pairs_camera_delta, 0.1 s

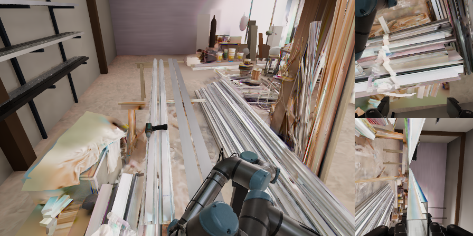R 114 493 1040, 2 -50 87, -1 -87 -50, 28. L -53 433 591, -49 69 53, -21 49 -84, 88. Camera 1855, 0 -87 -49

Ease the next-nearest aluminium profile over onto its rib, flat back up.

R: position x=+0 y=+0 z=-2 rotation rx=-1.2 ry=-0.1 rz=+0.1 grip=+39 | L: grip=+1
